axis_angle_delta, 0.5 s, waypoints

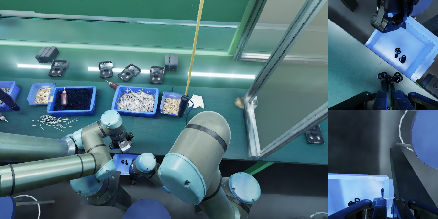R 83 181 -57, 3 34 -94, -100 0 -3, 7. L 212 228 15, 0 0 -100, -59 81 0, 6. Camera -140 8 1002, 51 1 -86, 5 -100 1

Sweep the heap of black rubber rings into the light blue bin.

right position: 0.0 0.0 0.0; rotation: 0.98 -0.03 0.19 0.1; gripper: 0.0
left position: -1.4 -1.3 -0.1; rotation: 0.01 0.02 -1.00 20.0; gripper: 0.7
